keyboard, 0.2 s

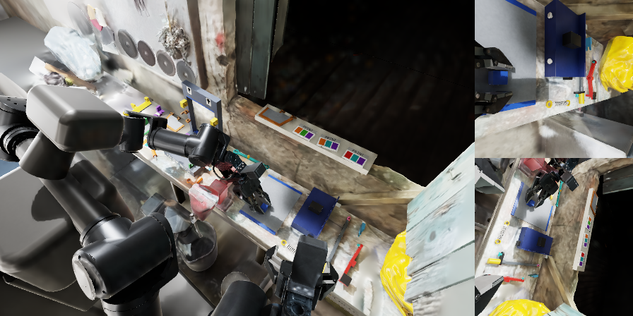R 146 590 200, 30 57 77, 94 -4 -34, 107. L 91 795 433, 61 64 -47, -60 -1 -80, 34. Camera 824, 0 77 64, 100 0 0

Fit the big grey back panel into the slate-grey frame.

L> d1 x30
